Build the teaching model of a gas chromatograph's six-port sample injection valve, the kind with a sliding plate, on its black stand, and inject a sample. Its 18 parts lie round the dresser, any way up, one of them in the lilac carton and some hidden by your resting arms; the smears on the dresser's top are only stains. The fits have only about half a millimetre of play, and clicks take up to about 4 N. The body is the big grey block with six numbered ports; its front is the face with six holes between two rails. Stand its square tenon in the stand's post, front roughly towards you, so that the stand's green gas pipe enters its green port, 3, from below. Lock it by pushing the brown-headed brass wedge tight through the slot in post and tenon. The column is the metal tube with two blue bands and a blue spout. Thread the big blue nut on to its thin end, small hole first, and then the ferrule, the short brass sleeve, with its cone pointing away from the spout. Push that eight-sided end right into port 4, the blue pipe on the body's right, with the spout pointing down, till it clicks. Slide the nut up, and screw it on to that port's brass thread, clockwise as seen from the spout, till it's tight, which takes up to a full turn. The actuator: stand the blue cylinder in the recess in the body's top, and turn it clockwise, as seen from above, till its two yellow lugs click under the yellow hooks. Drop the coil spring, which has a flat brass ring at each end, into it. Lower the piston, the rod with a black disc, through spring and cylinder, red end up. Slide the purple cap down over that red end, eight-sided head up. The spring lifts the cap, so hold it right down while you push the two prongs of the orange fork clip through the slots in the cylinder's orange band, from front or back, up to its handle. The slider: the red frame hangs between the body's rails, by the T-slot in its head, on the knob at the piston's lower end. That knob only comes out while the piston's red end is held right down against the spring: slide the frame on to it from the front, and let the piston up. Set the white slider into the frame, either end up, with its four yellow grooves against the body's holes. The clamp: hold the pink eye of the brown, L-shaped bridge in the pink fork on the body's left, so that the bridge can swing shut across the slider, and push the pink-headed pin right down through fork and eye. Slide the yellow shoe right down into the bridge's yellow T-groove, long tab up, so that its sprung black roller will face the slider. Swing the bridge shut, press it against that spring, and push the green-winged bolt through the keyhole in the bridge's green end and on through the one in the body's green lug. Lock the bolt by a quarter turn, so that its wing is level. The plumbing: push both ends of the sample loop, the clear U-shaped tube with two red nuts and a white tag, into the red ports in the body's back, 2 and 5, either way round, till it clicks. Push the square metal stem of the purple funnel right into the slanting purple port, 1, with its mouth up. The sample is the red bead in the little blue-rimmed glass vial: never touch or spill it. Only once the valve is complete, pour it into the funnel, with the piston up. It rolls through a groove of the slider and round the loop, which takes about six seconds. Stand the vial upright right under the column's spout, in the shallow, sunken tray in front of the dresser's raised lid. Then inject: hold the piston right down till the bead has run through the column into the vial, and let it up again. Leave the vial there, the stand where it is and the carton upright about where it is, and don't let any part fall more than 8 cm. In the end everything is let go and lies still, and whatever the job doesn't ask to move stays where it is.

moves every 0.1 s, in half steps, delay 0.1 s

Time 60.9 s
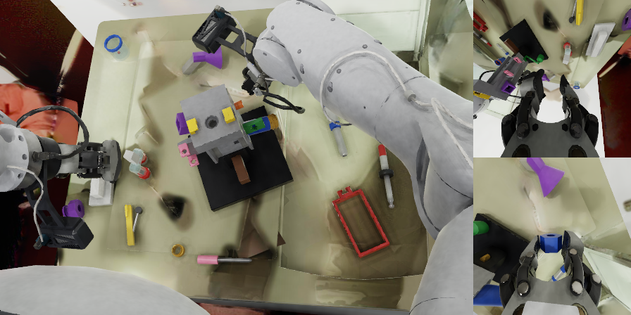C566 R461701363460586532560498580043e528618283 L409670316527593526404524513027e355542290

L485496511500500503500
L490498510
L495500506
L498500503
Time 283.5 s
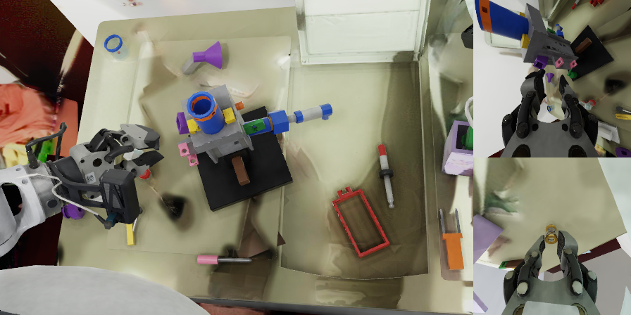C566 R570704341499600502579500562023e549595280 L431666319573548549487580441025e332576284

hold
hold
R502500497
R502500497
hold
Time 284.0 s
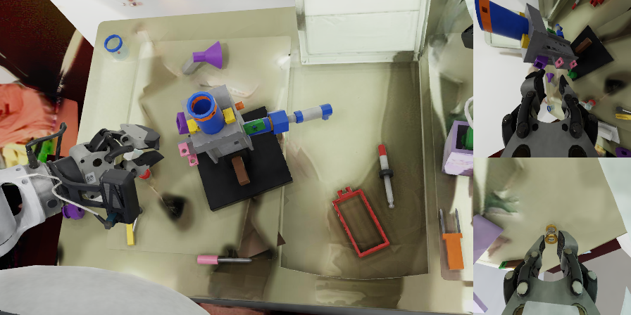C566 R570704341498600502578500562023e549594280 L431666319573548549487580441025e332576284

hold
hold
R495472496 L504494505497506500500
R485444494 L506486509494510498500
R480424498 L503478520494510498500
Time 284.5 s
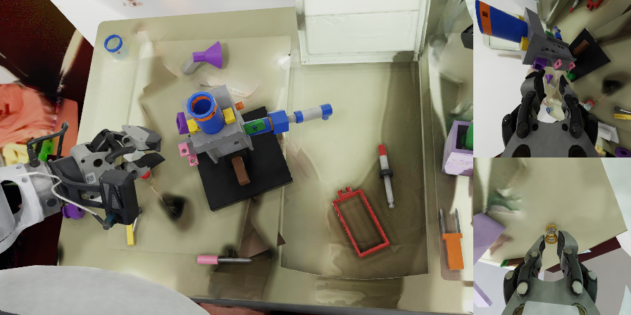C566 R569701340499600502579500562023e550591280 L432665318575549545485578440025e331575284

R487450501 L499486514497506500500
R471464496503500500490 L501484516498506499500
R452466485502500497490 L505484511494510498500
R436456483503500500490 L503480520495510496500
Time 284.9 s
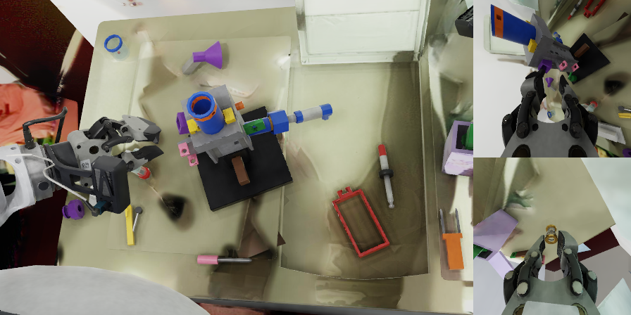C566 R565692339500600503579498561023e554580277 L433662320578550538482576437025e331573282

R455466487 L501486516498506499500
R458468487502500501490 L499486514497506500500
R450464484503500500490 L505484511494510498500
R437458484504500501490e516468475 L504480518495510496500
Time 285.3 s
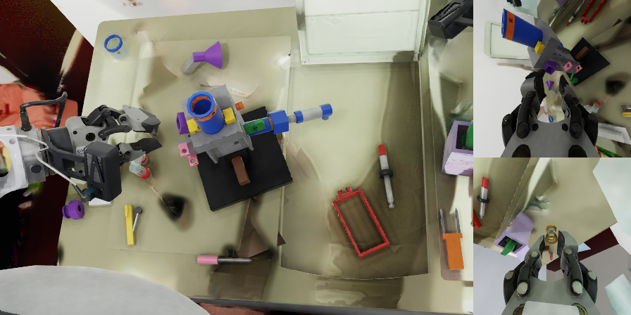C566 R555685337501600505579496561023e556572273 L434659322581550531479574436025e330571282

R454468489e512480479 L502486514496508499500
R453468490 L502486514496508499500
R448464487503500500490 L505484514494510498500
R436458486 L505482516496510499500
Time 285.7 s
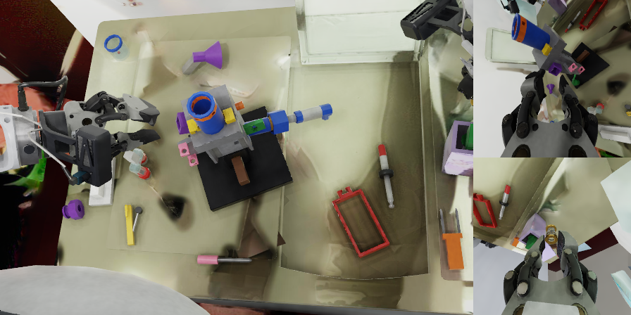C566 R545678334502600507580495560023e558567270 L434657323584550523476571434025e331569282

R453468490 L503486512498506499500
R453468493 L502488511498504499500e500502500
R445464490501500498490 L501492508496506499500
R434458489 L502490511497506498500
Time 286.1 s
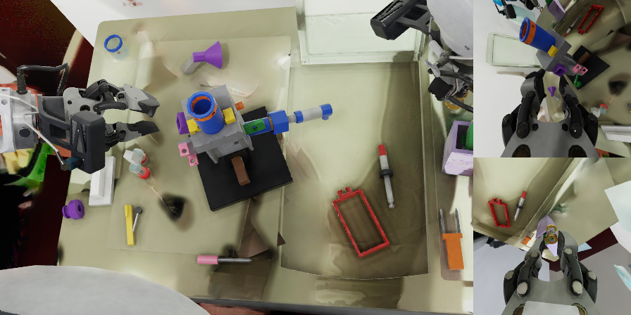C566 R535671331502600508580494560023e557562268 L435654325585550517473569433025e332568283

R451470492 L501494506
R453472493502500501490e498492499 L500498503
R444466492e494492501
R431460490498500503490
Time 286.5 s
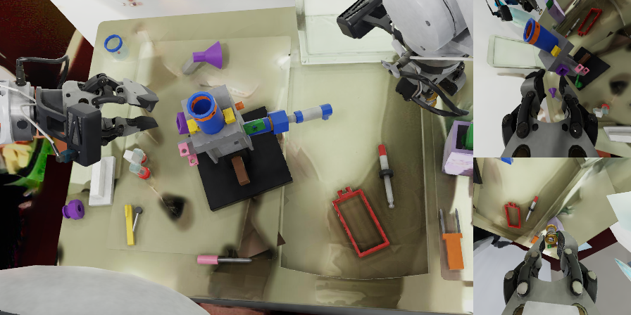C566 R525665330502600508580493559023e556558268 L435653326586549514472569433025e332568284

R452472495
R454472496
R444468492499500502490
R431462492
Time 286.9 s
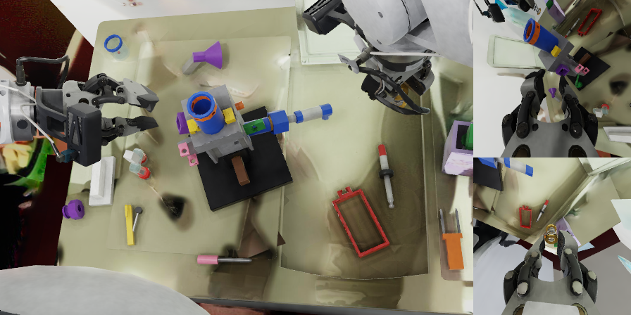C566 R514659328501600507581495559023e553556269 L435653326586549514472569433025e332568284

R452472495
R452472495499500502490
R443468493
R433462494498500503490
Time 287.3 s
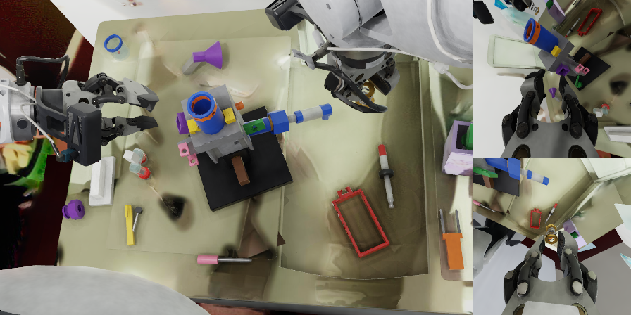C566 R504653327500600506581497558023e550553271 L435653326586550514472569433025e333568284

R450474494
R454474496
R445468495497500500490
R433460494e473494517
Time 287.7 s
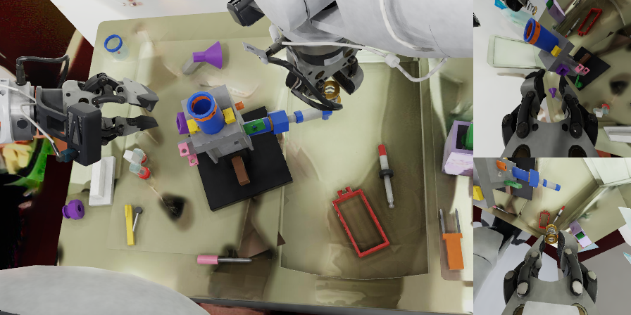C566 R493647325498600505582499558023e545550273 L435653326586550514472569433025e333568284

R452472498e483500513
R449476495499500502490
R441470492498502503490
R431464492
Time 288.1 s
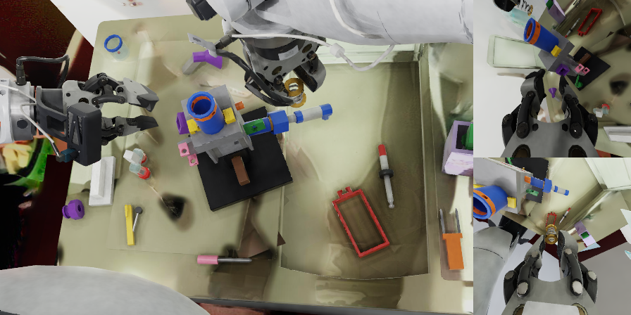C566 R482641324498600504582500557023e540549276 L435653326586550514472569433025e333568284

R454474496
R451476496500500500490
R443472493500504500490
R437470494
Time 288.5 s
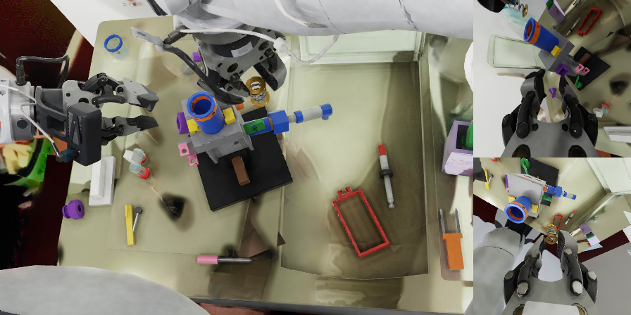C566 R472635323497600503583501556023e534547278 L435653326586550514472569433025e333568284

R449476495502500501490
R458488497503502502490
R464498496
R468502497503502500490
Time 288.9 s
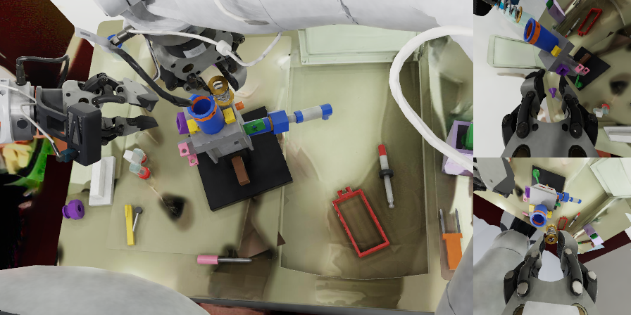C566 R462632322496600505584500555023e528545280 L435653326586550514472569433025e333568284

R474502498
R478500496
R481502499502502501490
R482502497
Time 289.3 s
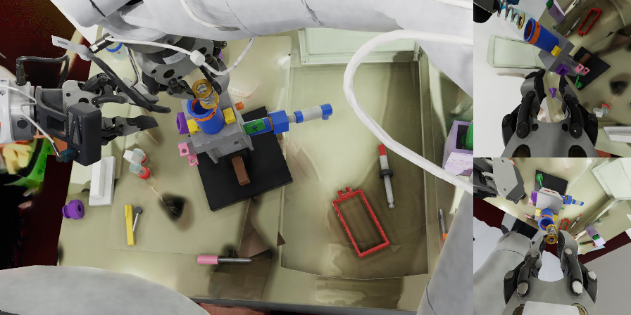C566 R458632322497600507585499553023e525545281 L435653326586550514472569433025e333568284

R484502495
R482502497500502500490
R488500499
R494500498
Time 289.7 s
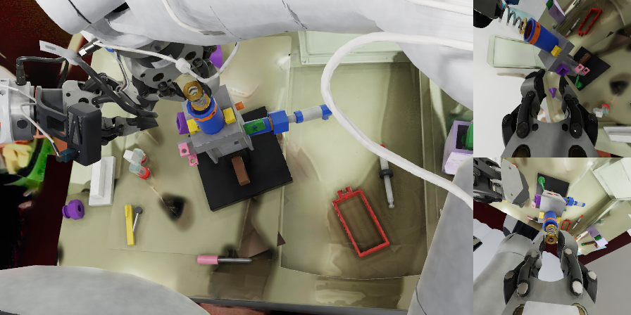C566 R455632322497600508585499552023e523546282 L435653326586550514472569433025e333568284

R496500499
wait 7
R502504501
R503508502496500499490
R502510501
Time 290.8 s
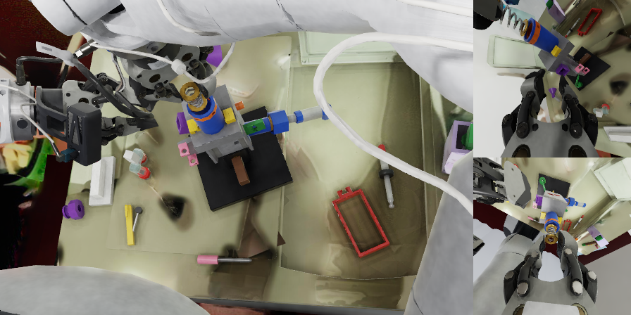C566 R454632322496600507585499552023e522546282 L435653326586550514472569433025e333568284

R502510501
R501512498
R503514500
R503510500
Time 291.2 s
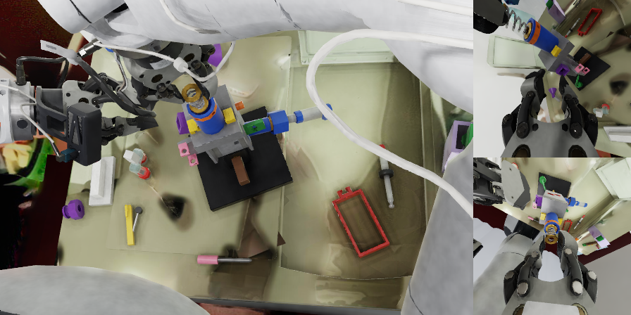C566 R454634322496600506585500552023e522547283 L435653326586550514472569433025e333568284

R503504500
hold
hold
R502508501
R502514501
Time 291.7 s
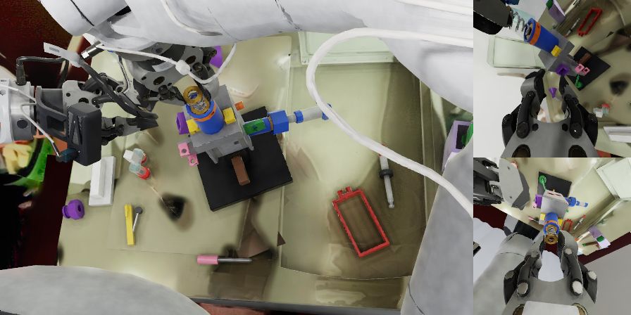C566 R454635322496600506585500552023e522548283 L435653326586550514472569433025e333568284

R501514498
R501514498
R501514498
R501514498
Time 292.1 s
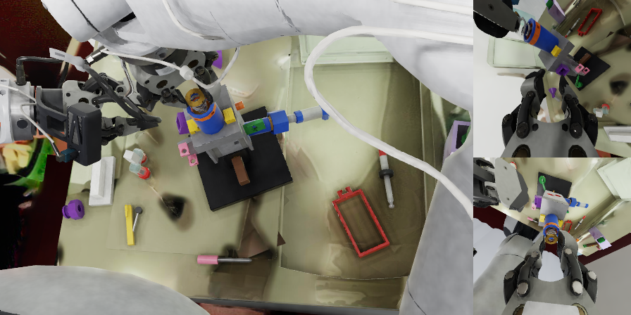C566 R454637322496600506585500552023e522548284 L435653326586550514472569433025e333568284

R501508498
hold
hold
hold
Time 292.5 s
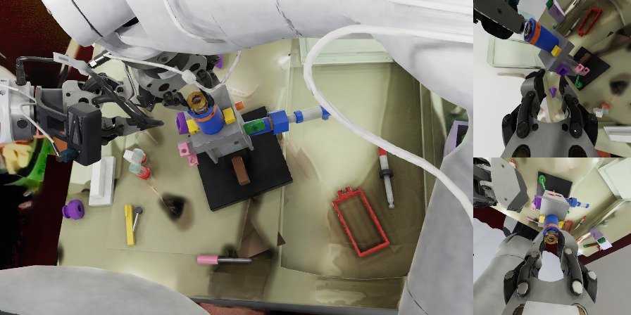C566 R454639322497600506585500552023e521549284 L435653326586550514472569433025e333568284

R502502501500500500514
R502500501500500500512
R500500500500500500509
hold
hold
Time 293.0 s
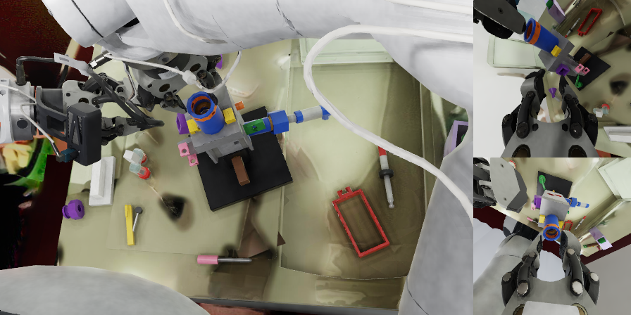C566 R454639322497600506585500552033e522549284 L435653326586550514472569433025e333568284

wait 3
R498498499
R500464497
R501430496
R499444502
R499478504
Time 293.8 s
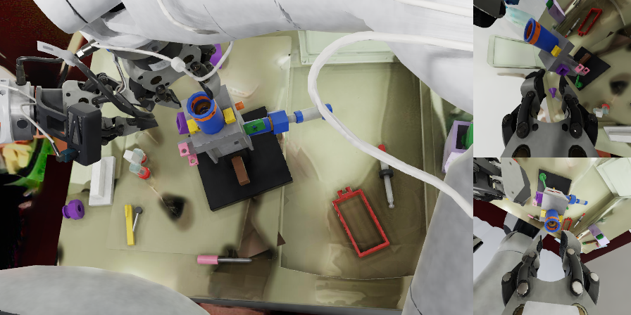C566 R454632321497600505585500552033e522546282 L435653326586550514472569433025e333568284

hold
hold
R525516503498504503500
R549532508495506506500
R563542511494510508500
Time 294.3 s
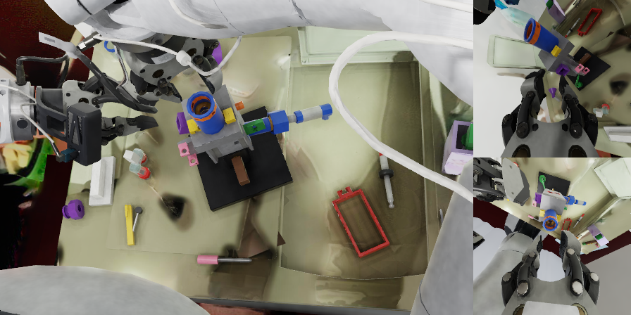C566 R457632322495600505586501551033e525546281 L435653326586550514472569433025e333568284

R562544510494510508500
R562544510495510506500
R562544510495510506500
R557548509494510505500
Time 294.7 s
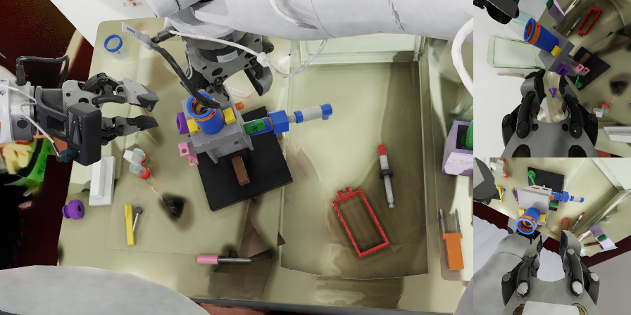C566 R469640324490599503589507546033e535551280 L435653326586550514472569433025e333568284

R556552508495510504500
R555554510495510504500
R551556508494510501500
R549560508496512499500
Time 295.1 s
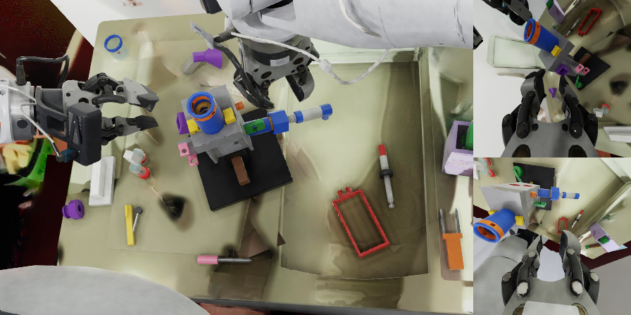C566 R480650326488599500591511540033e542557279 L435653326586550514472569433025e333568284

R545560506496512499500e522542504
R542564503494512498500e518544506
R539566501492512497500
R538566503494510495500
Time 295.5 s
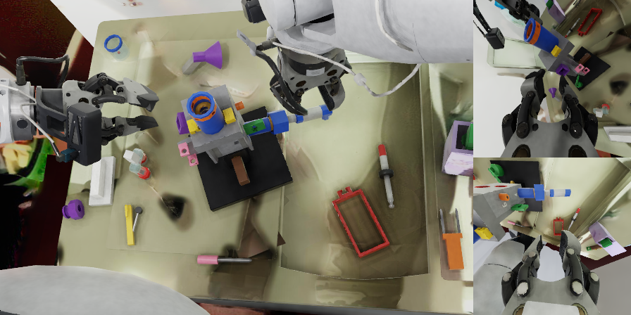C566 R488662327489599498594511532033e546564280 L435653326586550514472569433025e333568284

R538568503495510494500
R536568501495510494500
R534568500495512494500
R536568501495512494500
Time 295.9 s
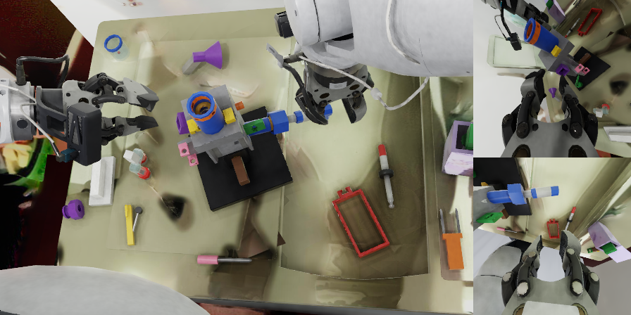C566 R496675328492600495597509524033e545571282 L435653326586550514472569433025e333568284

R536570501495510494500
R536568501495510494500
R534568500495510494500
R534568500495510494500
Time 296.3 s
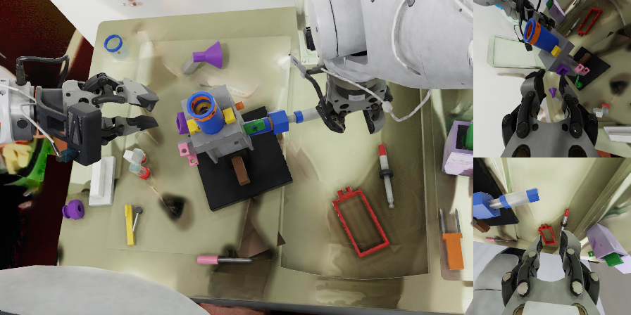C566 R503689329496600492598505517033e544579284 L435653326586550514472569433025e333568284

R532564501494510495500e494552505
R520542500495506496500e496538502
R513534499497506498500
R514532501497506498500
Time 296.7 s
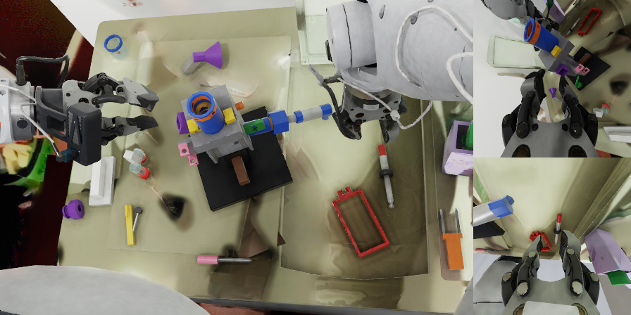C566 R508699329499599489599502511033e543587285 L435653326586550514472569433025e333568284

R514532501
R513526499498504499500
R510522500
R507518500500502497500
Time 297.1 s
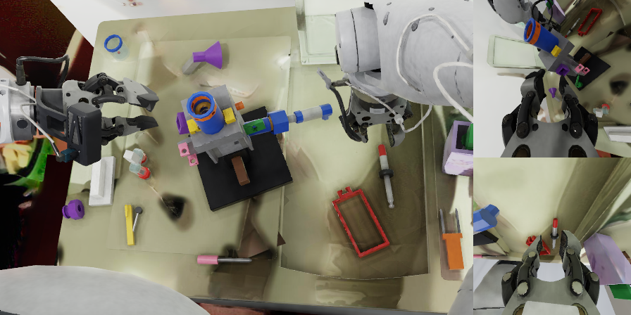C566 R511704329499599488600502508033e541590286 L435653326586550514472569433025e333568284

R507516500500502497500
R507514500498502499500
R507514500498504499500
R506514499
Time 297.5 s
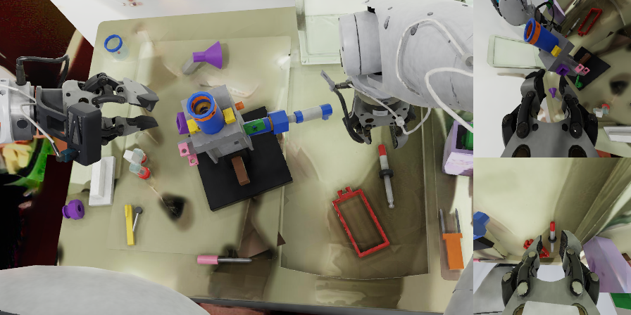C566 R512707329500599487600500506033e540592286 L435653326586550514472569433025e333568284

R503510500
R502504501
hold
hold
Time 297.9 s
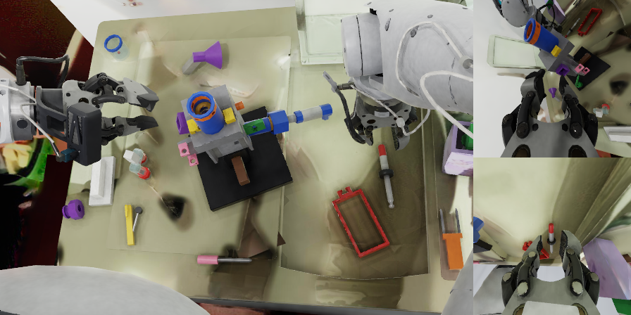C566 R513709329501599487600500505033e540594286 L435653326586550514472569433025e333568284

hold
R501514496
R500526493
R499530492
R499518494
R500512497498500499500
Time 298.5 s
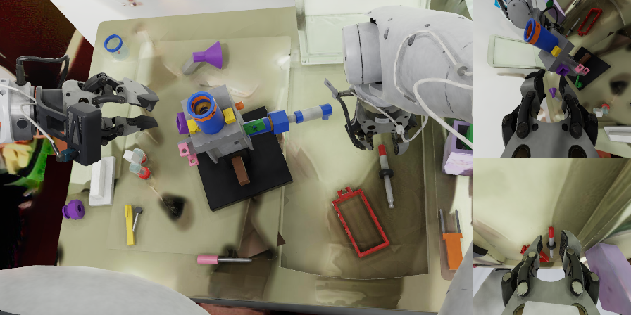C566 R513713328501599487600500505033e539596286 L435653326586550514472569433025e333568284

R501512498
R500516497
R499516494
R501516496
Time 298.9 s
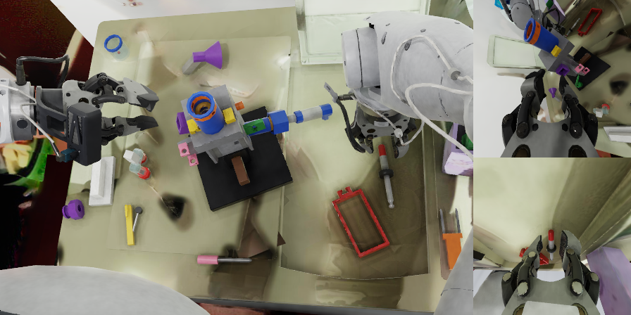C566 R513715328501599486600500505033e538598287 L435653326586550514472569433025e333568284

R500514497
R501508498
hold
hold
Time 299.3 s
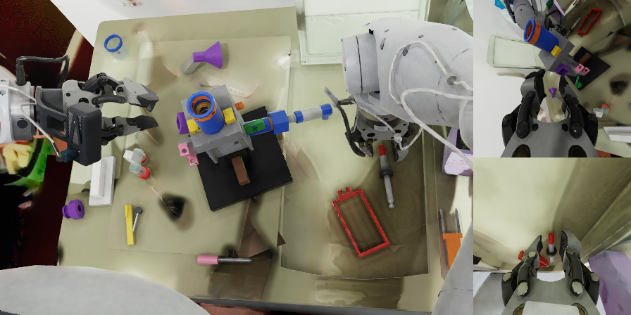C566 R513718327501599486600500505033e537600287 L435653326586550514472569433025e333568284

hold
R500500500500500500467
R500500500500500500467
R500500500500500500480
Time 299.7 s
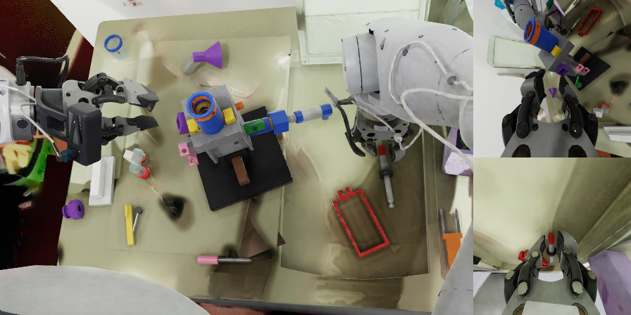C566 R513718327501599486600500505016e537600287 L435653326586550514472569433025e332568284

R500500500500500500491
R500500500500500500491
R500500500500500500491
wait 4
R497472500502498501490 L500494503499494502500
R494442501503496502490 L501488506500488503500
R495422504506496502490 L504482505500488503500
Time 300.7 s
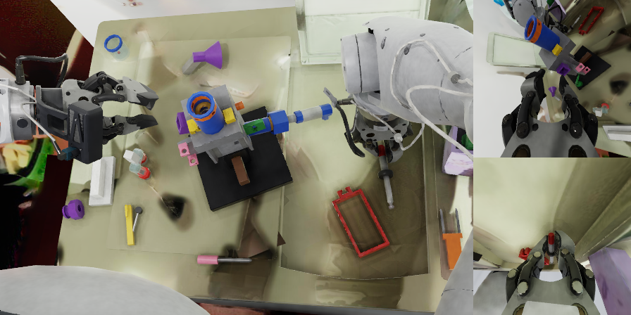C566 R512714327501599486600500506011e539597286 L435652327585551517473568432025e332568283

R498448503 L504486501500492500500
R488452503511494505490 L503484502502492501500
R477442501517490510490 L502484504500488503500
R474434498518488513490 L504480505500488500500
